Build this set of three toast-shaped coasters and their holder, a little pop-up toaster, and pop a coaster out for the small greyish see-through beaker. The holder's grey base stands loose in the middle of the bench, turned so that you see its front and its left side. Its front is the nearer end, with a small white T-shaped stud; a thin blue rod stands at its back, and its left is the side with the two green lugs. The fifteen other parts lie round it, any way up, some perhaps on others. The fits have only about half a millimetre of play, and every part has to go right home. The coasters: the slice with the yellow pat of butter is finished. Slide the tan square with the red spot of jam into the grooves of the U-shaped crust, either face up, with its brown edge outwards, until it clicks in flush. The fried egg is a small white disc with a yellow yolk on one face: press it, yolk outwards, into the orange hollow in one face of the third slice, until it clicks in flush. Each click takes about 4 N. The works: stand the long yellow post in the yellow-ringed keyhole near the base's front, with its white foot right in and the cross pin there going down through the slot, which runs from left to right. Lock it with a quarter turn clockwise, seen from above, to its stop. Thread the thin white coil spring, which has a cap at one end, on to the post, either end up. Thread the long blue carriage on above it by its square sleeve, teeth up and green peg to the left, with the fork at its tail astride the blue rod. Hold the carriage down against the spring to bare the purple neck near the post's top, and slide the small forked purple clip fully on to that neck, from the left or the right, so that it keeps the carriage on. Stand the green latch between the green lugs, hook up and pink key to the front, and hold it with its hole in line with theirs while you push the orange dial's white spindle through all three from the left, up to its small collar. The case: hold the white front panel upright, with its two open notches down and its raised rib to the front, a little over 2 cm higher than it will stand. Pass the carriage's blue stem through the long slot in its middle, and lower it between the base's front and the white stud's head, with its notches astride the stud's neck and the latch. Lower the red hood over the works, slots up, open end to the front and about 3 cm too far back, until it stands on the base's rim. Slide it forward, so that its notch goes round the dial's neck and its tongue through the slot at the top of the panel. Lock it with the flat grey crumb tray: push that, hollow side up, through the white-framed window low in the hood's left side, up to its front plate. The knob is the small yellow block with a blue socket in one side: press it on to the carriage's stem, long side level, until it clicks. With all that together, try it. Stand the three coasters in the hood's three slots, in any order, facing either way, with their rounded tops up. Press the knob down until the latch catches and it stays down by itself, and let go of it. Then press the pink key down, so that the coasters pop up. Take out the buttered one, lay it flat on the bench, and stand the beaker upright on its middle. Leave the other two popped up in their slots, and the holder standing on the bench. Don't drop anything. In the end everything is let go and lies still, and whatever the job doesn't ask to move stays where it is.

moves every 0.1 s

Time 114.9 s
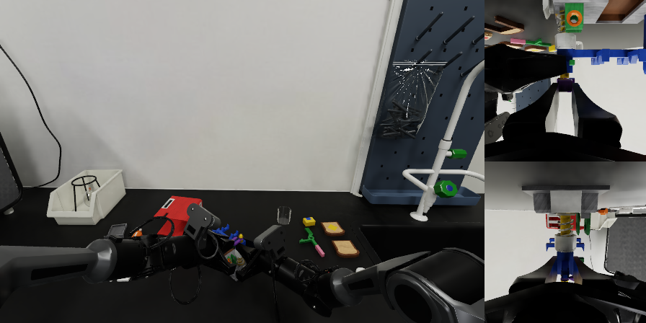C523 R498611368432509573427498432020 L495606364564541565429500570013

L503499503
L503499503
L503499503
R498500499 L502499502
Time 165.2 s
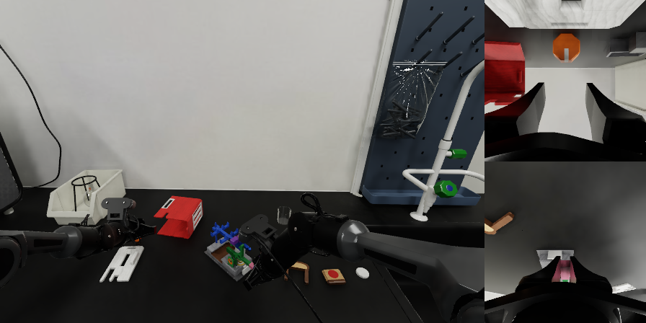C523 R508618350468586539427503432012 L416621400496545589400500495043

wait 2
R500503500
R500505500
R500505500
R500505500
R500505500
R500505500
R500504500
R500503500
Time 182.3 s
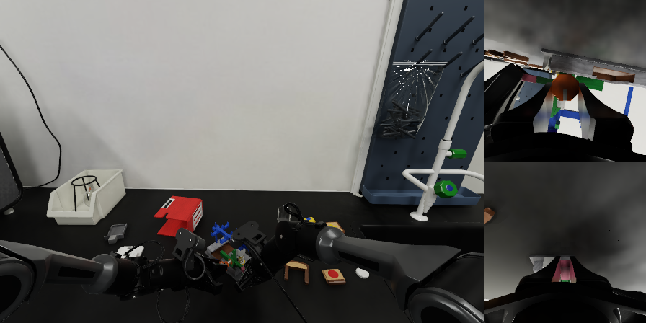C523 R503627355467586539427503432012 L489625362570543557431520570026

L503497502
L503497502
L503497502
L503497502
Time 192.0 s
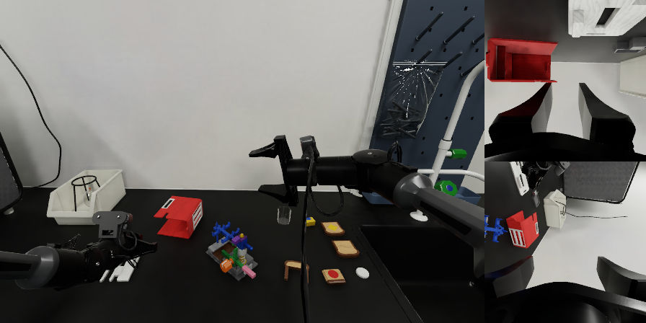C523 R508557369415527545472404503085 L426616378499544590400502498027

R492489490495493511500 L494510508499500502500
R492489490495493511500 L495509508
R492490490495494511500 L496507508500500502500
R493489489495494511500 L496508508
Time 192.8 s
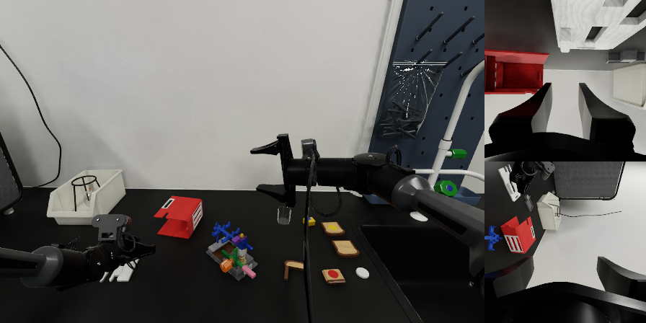C523 R508556370413522543480402509085 L423620379497546589400502495027

R492491488499493506500 L500501506501502503500
R494493490499494505500 L500501506501502503500
R496496493500496503500 L500500505
R497498496 L500499503
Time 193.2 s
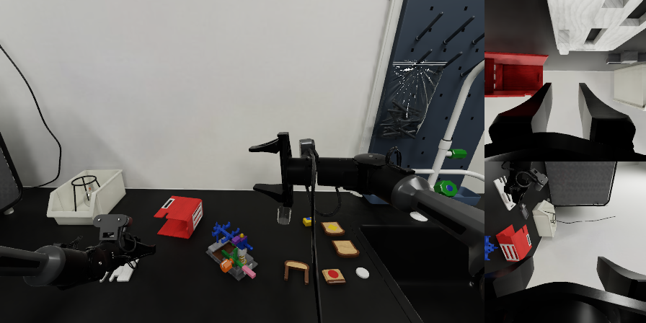C523 R507554367410518539485402510085 L423621380497546589400501496027

R499499499 L501498502
L501498501
L500498501
hold
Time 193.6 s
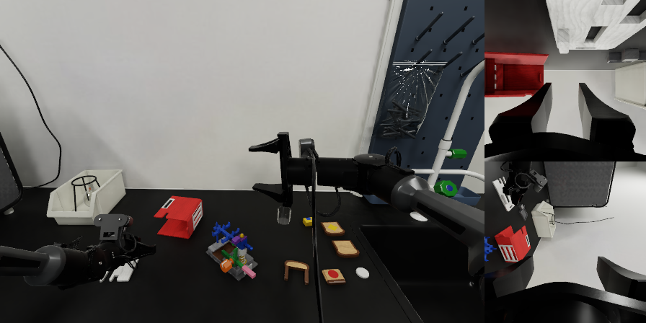C523 R507554367409517538485402509085 L423620380497546589400500497027

hold
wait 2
L501508500
L502515500
L502518500
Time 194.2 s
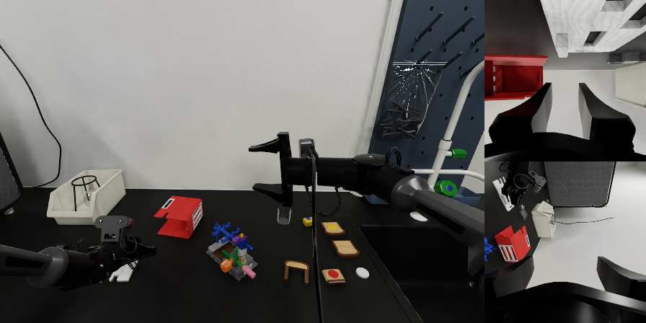C523 R507554367409517538485402509085 L423622381497545589400499497027

L501518499
L501516498
L501514497
L502513496
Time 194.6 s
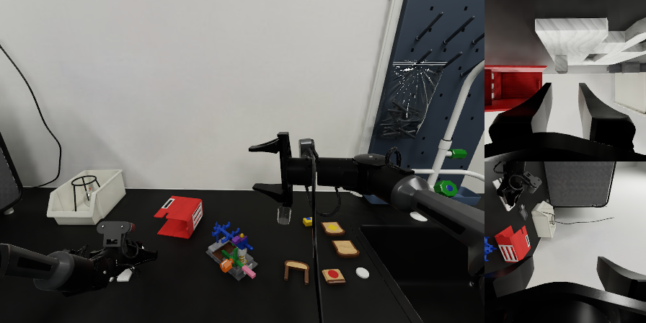C523 R507554367409517538485402509085 L422626382496544589400499496027

L502513496
L502513496
L502511496
L502508496
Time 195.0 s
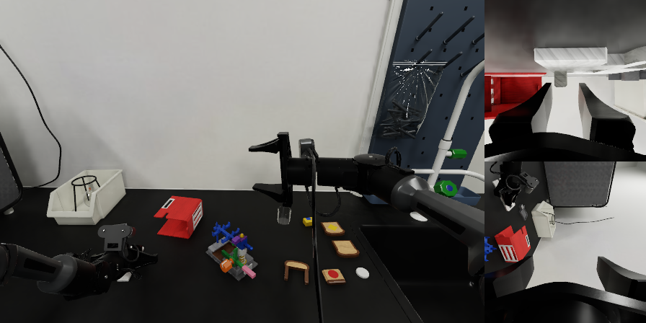C523 R507554367409517538485402509085 L422629382496545589400499496027

L502505496
L502504496
L502504496
L502503496
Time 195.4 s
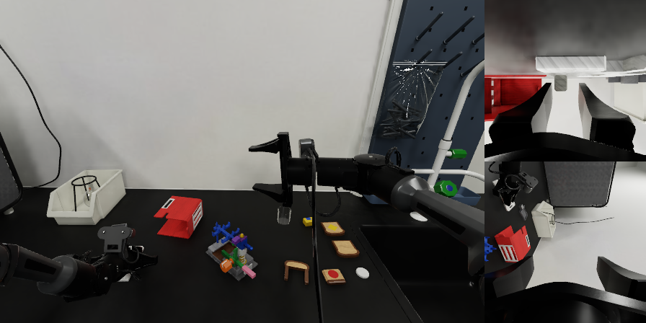C523 R507554367409517538485402509085 L422630381496545589400500496027

L502502497
L502501499
hold
hold
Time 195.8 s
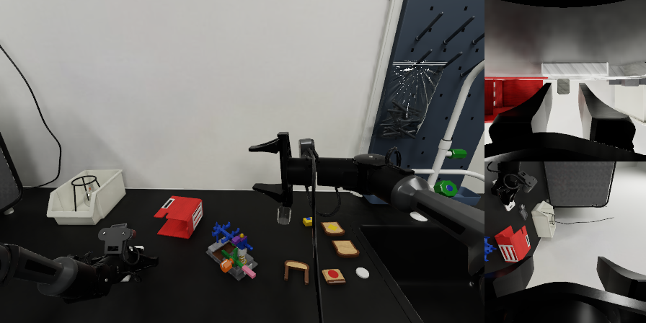C523 R507554367409517538485402509085 L423631381497546589400500496027

hold
L500499500501500500473
L500499500501500500473
L499499500500500500487
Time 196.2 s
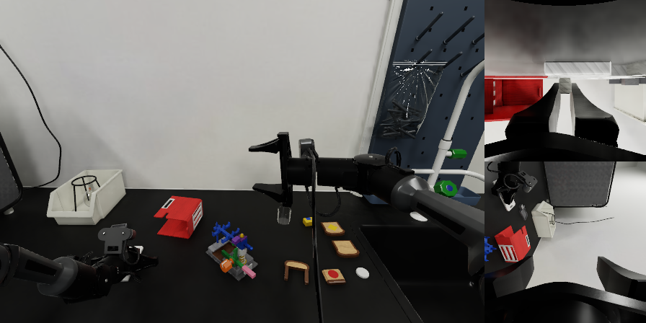C523 R507554367409517538485402509085 L423630381496545589400500496010

L500500500500501500491
L500500500500501500492
L499500500500500500492
L498500500
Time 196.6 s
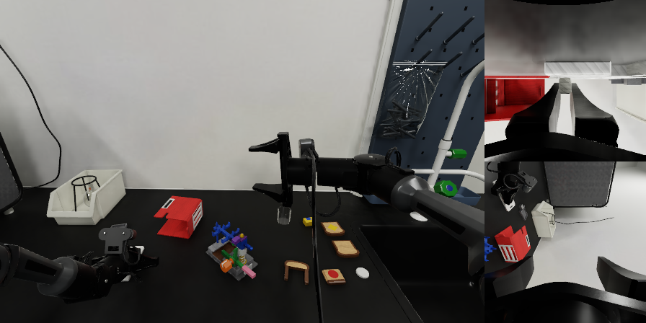C523 R507554367409517538485402509085 L423630381498545589400500497010

L498500500
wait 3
L497489500
L496477500
L500468499502503504491
L503462500506507509492
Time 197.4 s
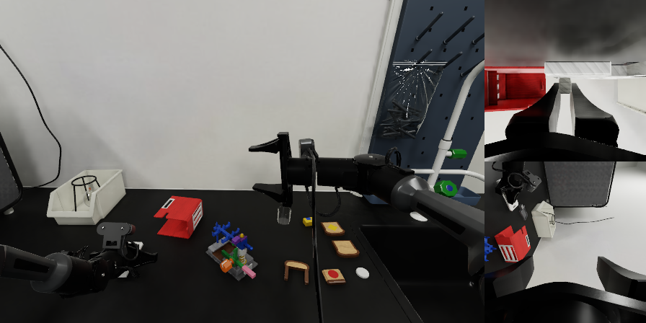C523 R507554367409517538485402509085 L423624380498544590400498499010

L510461499509511513492
L515463498509514516491
L521462497510516516492
L524461496511516516492
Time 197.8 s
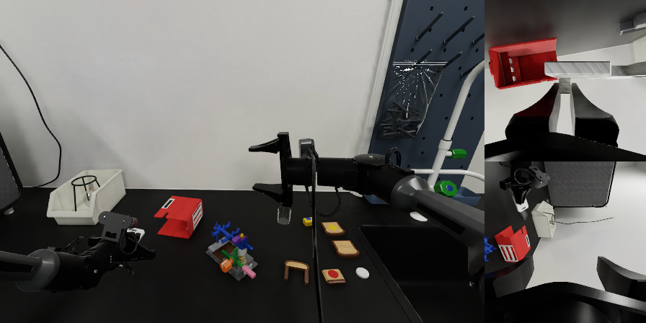C523 R507554367409517538485402509085 L427613380505536593402482513010

L529461495512516516492
L533462495513516515492
L536463494513516515492
L537463494513516514492
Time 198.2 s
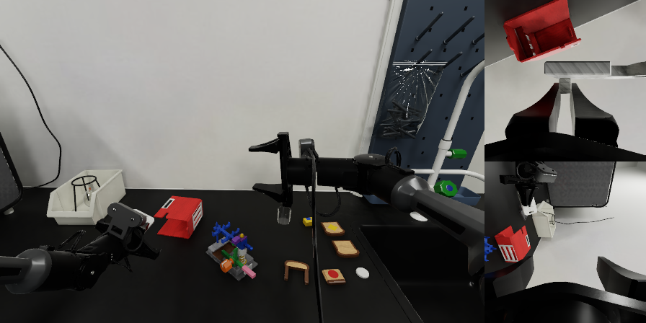C523 R507554367409517538485402509085 L436602378517527595411464526009

L539463493514517514492
L540464493514517513492
L542465492515516512492
L543465492515516512492
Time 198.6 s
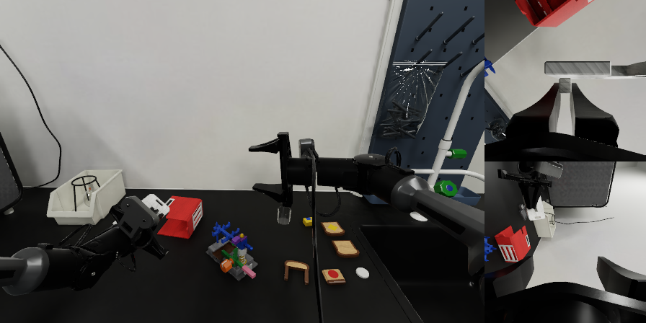C523 R507554367409517538485402509085 L449592376532518593424446536009

L543465492515515512492
L543463492516515511492
L543462493517515511492
L542462493517515510492
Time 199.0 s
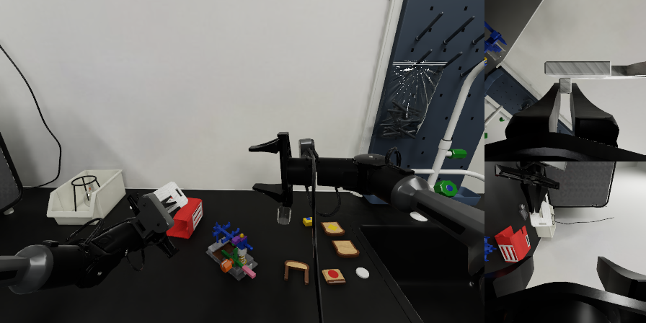C523 R507554367409517538485402509085 L462584373546510588440430539009

L542463493518515510492
L541464493518514510492
L539466493518514509492
L538469493517513509492
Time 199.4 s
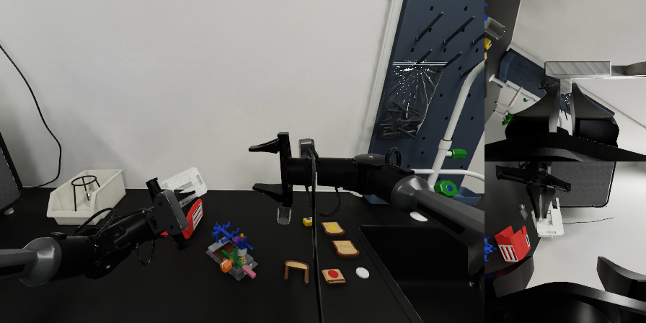C523 R507554367409517538485402509085 L475574370560502580457416534009

L535473494517512509492
L533477495517512510492
L526483497514509508492
L519487498510507505492
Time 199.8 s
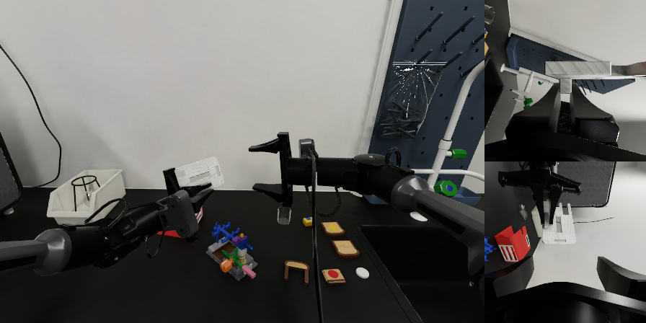C523 R507554367409517538485402509085 L485568368571497571473406523009

L513490500507505503492
L510491501506504502492
L508491502505503501492
L507491503509503504492
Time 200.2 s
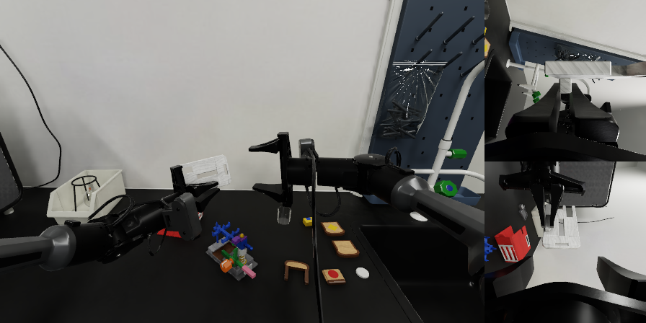C523 R507554367409517538485402509085 L488567367575496566481403516009

L506491503512504507492
L503492504509503505492
L501494505504501501492
L497494507500498497492
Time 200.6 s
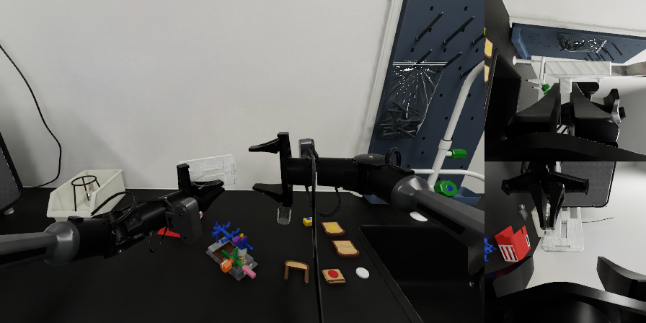C523 R507554367409517538485402509085 L491566365580496560490401507009

L496495507499498496492
L496495507499497496492
L496495507498497495492
L496496507498498496492
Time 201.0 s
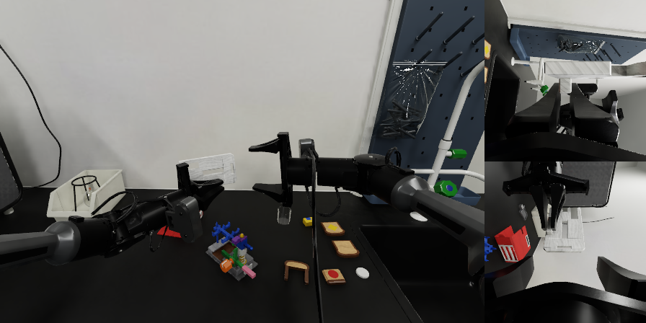C523 R507554367409517538485402509085 L491565366579495561489401506009

L497497505499498497492
L498499503
hold
hold
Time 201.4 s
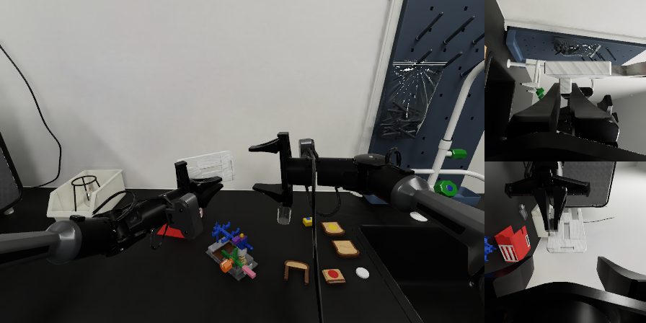C523 R507554367409517538485402509085 L490564367578493562486401507009

hold
hold
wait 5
R489502503501503499500
R479503507502505499500
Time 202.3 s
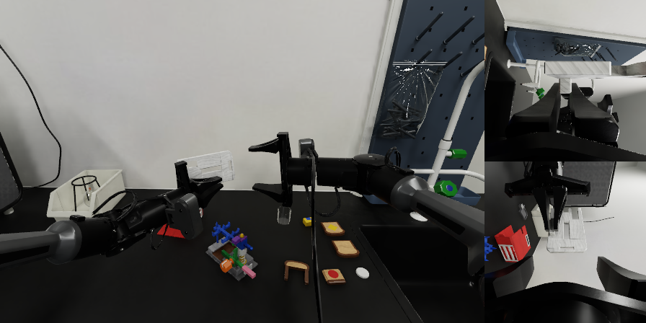C523 R506554367410518539485402509085 L490564367578493562486401507009

R473505511503507499500
R472506512503508499500
R478504512502506499500
R484501511502504499500
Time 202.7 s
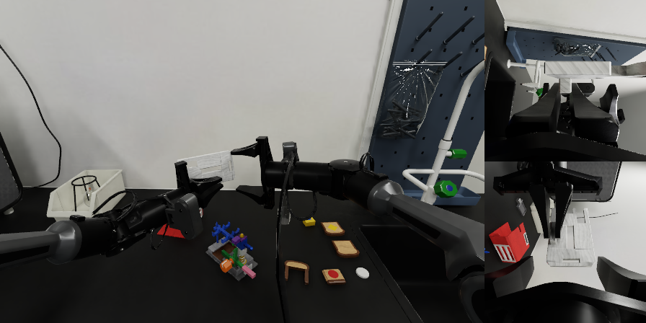C523 R497557370412518544484402508085 L490564367578493562486401507009

R487498510
R488497508
R488497507
R490497506
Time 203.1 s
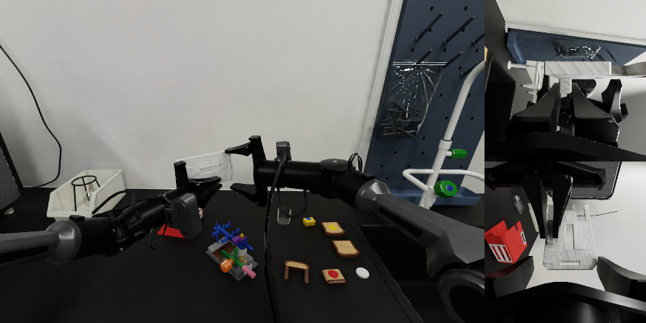C523 R493557373413517545485401508085 L489565368577494563486401507009

R491498505
R491499504 L502499498
R490499504 L503498498
R491498505 L502498498
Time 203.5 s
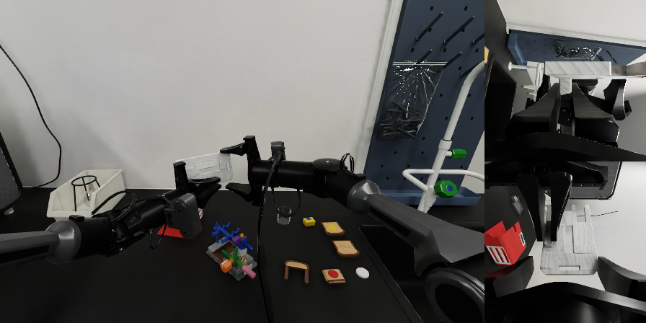C523 R490558375412517545485401508085 L489565368577494563487401507009

R493498503 L502498498
R497497502 L502498498
R499496501 L501498498
R499496500 L501497499
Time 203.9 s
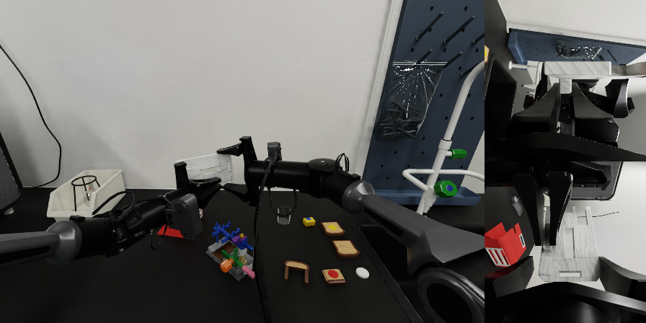C523 R489558375412517545485402508085 L489565368577494563487401508009

R499496500 L500498499
R499496500 L500498499
R500496500 L500498499
R501496500
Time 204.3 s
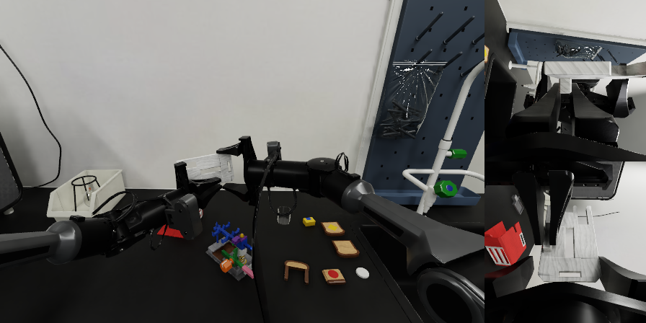C523 R489558375413518545483402508085 L489565368577494563487401508009

R501496500
R500496499
R500497499
R500497499
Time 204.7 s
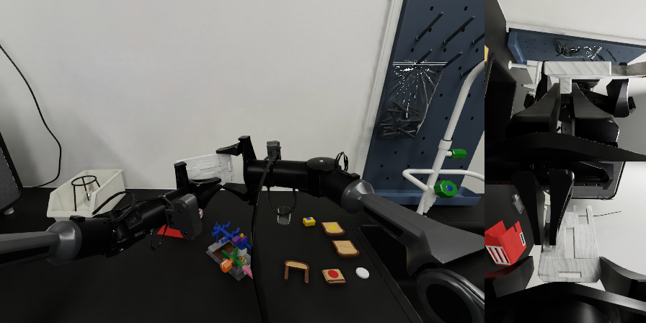C523 R489558376413518546483402507085 L490565368577494563486401507009

R501497499
R501498499
R500498499
hold
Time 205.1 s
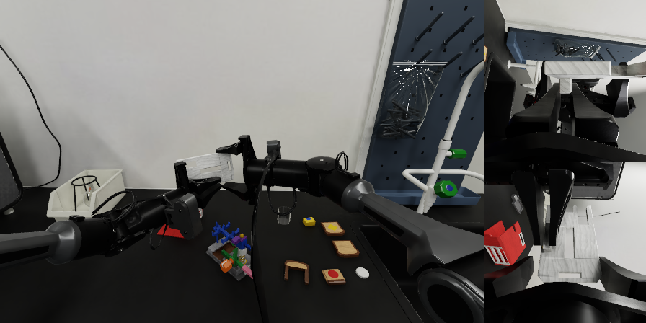C523 R489557375413518546483402507085 L490565368578494563486401507009

hold
hold
R500500500500500500460
R500500500500500500460
R500502500499500500460 L499498502
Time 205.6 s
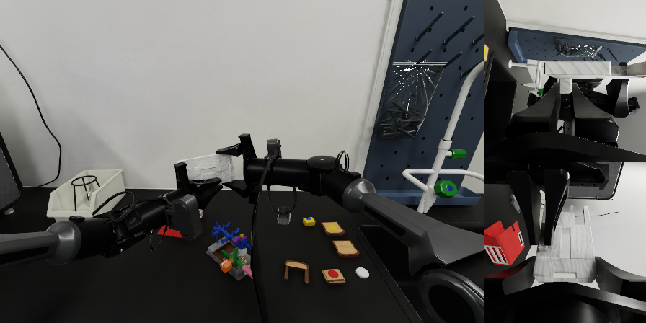C523 R489557375413518546483402507074 L490565367578494563487401507009

R500502500499500500460 L499499502
R500502500499500500460 L499499502
R500502500
R500502500
R500502500
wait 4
R500502500
R500502500
R500502501
R500502500
hold
hold
hold
L500499500500500500515
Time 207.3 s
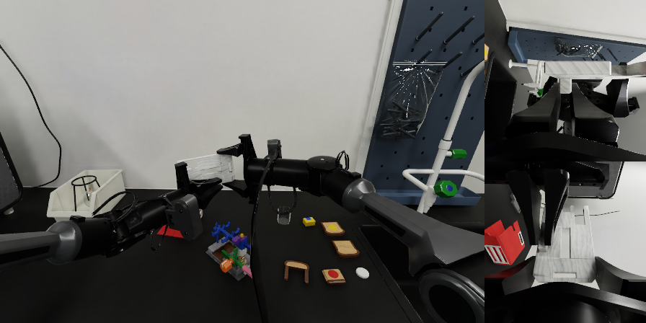C523 R489557375413518546484402507073 L490565367578494563487401508010

L500499500500500500515
L500499499500500500511
R499498500 L500502499
R499498500 L500502499
R500498500 L500502499
R500498500 L500502499
L499502499
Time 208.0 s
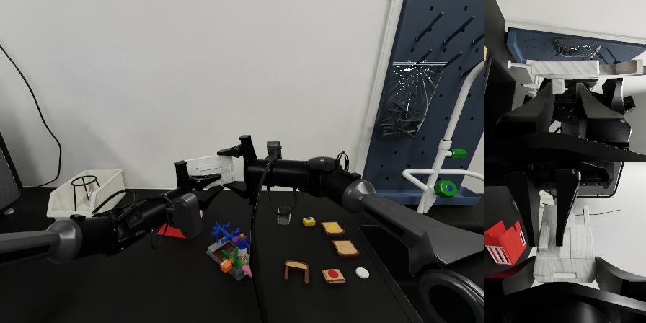C523 R489558375413518546484402509073 L490564368578494563487401507023

R499498500 L499502499
R499498500
hold
L500502499
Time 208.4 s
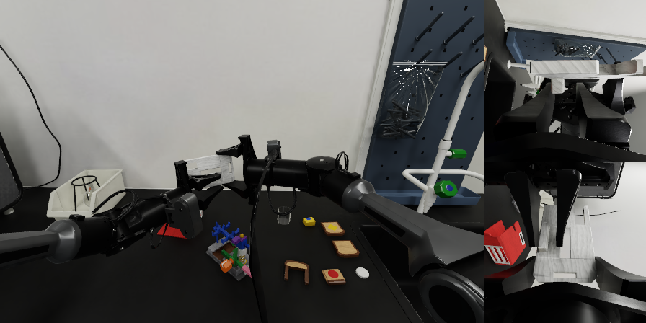C523 R489557375413518546483402507073 L490564368578494563486401507023

L500502500
L500503500
L500502500
L501502500
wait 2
L489502491
L478504482
L474496477499499499500
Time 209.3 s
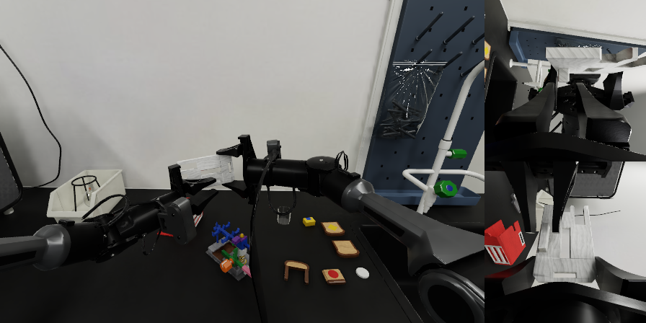C523 R489557375413518546483402507073 L486565364577495563486401508023

L475487478499498497500
L480475483497495493500
L483467487494492490500
L477469491490488487500
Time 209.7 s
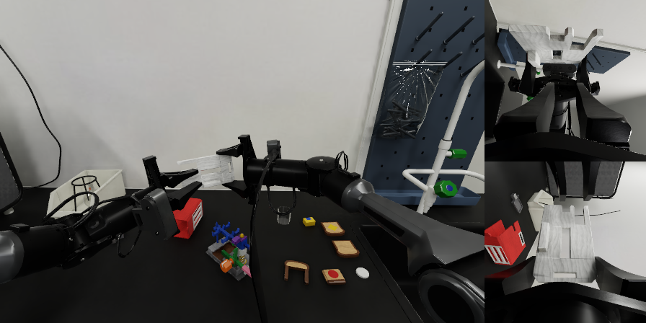C523 R489557375413518546483402507073 L478555358572490568477403509023

L472475494487486486500
L469485495485486485500
L467493495484487485500
L465500495484487486500
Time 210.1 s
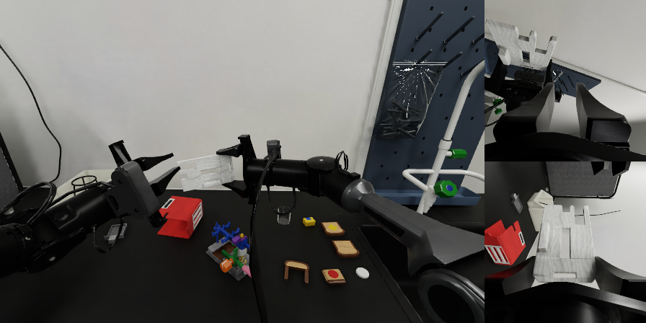C523 R489557375413518546483402507073 L467546355558488581459411517023

L464504496484487486500
L464509497484488486500
L464513498483488486500
L464517498484488487500
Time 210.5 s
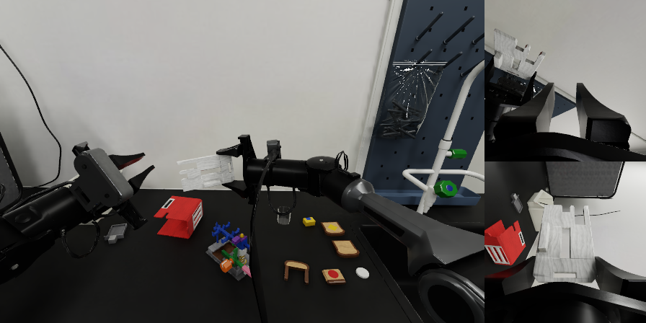C523 R489557375413518546483402507073 L456545352545492589442421522023

L465519498484488487500
L466521499484488487500
L467523499484488487500
L468525499484488487500
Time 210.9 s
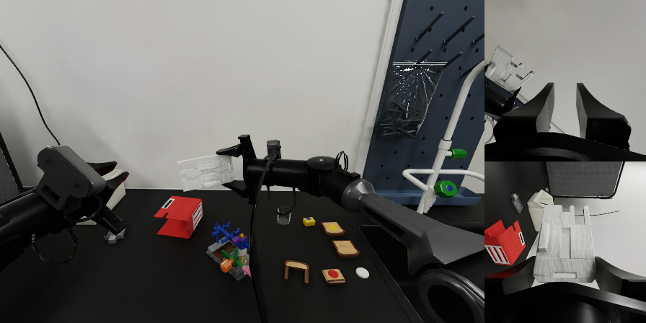C523 R489557375413518546483402507073 L442549349529501596424440524023

L469526500484489488500
L471527501484489488500
L473528501485489488500
L475529501485490488500
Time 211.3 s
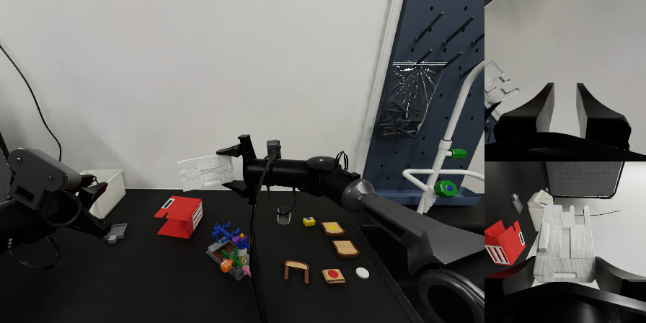C523 R489557375413518546483402507073 L432555347517512598411459520023

L476530501485490488500
L479530502484490488500
L481529503485491489500
L487523504489494493500
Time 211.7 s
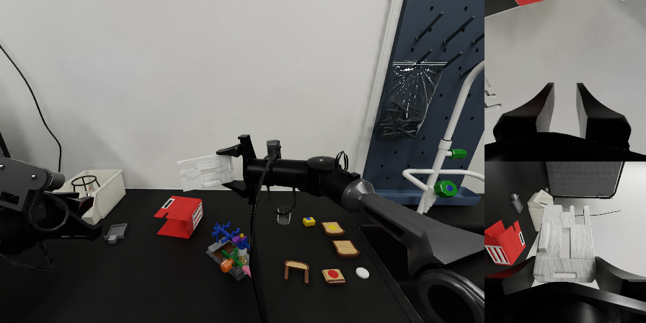C523 R489557375413518546483402507073 L425563345508525596403479514023

L490519505490495494500
L492517506491496495500
L492516507491496496500
L494514508493497498500
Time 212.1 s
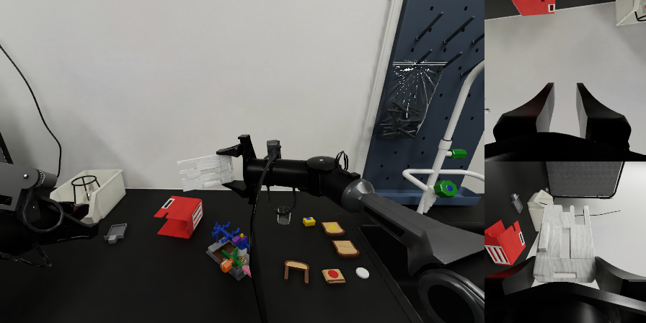C523 R489557375413518546483402507073 L422566344506532595401491509023

L495514508493498498500
L496516509492498498500
L496517509491498498500
L496518509491498498500
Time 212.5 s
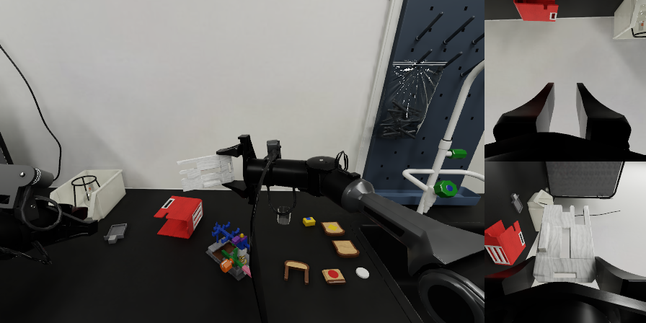C523 R489557375413518546483402507073 L422569343505537593400500505023

L496516509492498499500
L496513509494499502500
L496511510496500504500
L496509510497501506500
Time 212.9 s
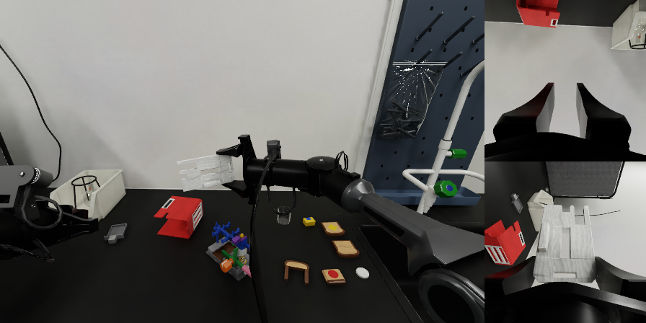C523 R489557375413518546483402507073 L422570343505540591400505503023

L497509510497501506500
L497508509497501506500
L497508509498501506500
L497507507498501506500
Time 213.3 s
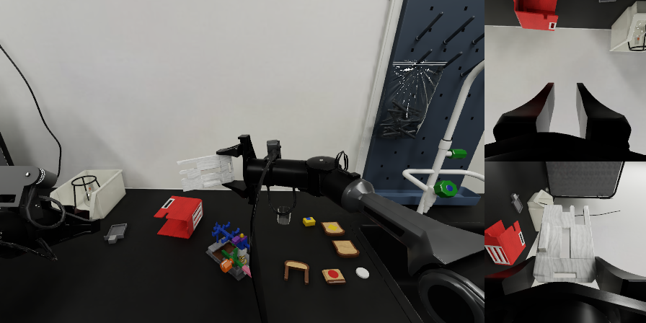C523 R489557375413518546483402507073 L421572345504542591400503503023

L498504505499501504500
L499500503
hold
hold
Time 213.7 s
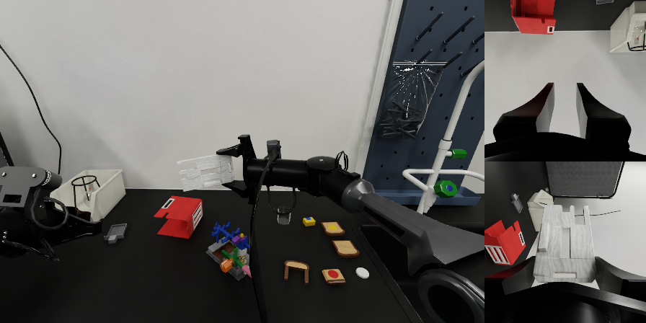C523 R489557375413518546483402507073 L421573345504543590400500504023

hold
hold
L505504505499502500500
L511510510497503500500
L514514514495504500500
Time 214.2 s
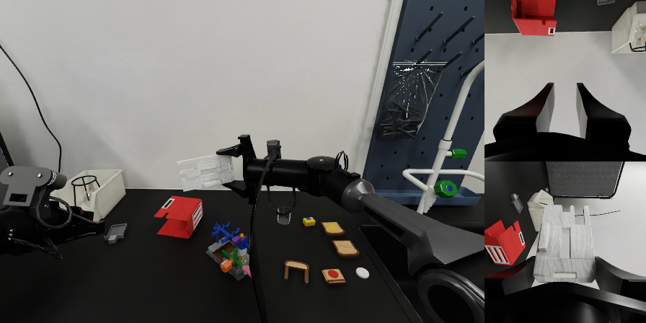C523 R489557375413518546483402507073 L422575347505545589400499505023

L516516516495504499500
L517515516495503499500
L518515515495503499500
R510500493505500494490 L518514515495503499500
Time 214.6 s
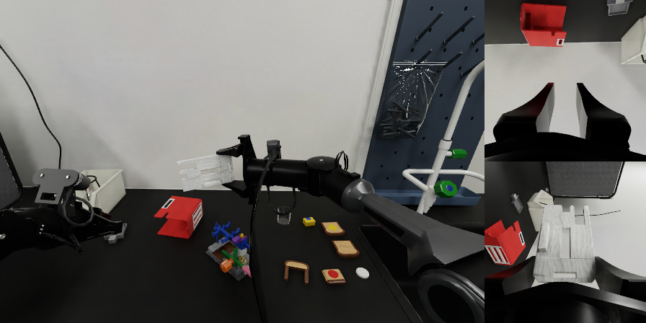C523 R489557375413518546483402507073 L426580353508550586400500509023

R520499486510500487490 L517514514495503500500
R527499480514499481490 L517514514495503500500
R528497477516499479490 L516514513495503500500
R527500477516498478490 L516513512496502500500
